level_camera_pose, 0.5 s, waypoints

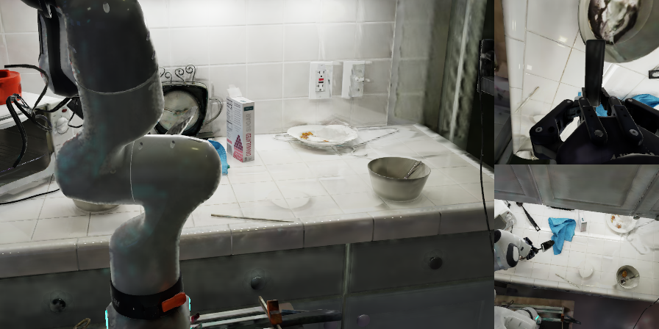R -232 454 1235, 29 94 15, -53 3 85, 27. Camera 572, 0 36 93, 100 1 0
R442614559529594515447503585027

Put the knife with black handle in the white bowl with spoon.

R426609560538590519455501589000
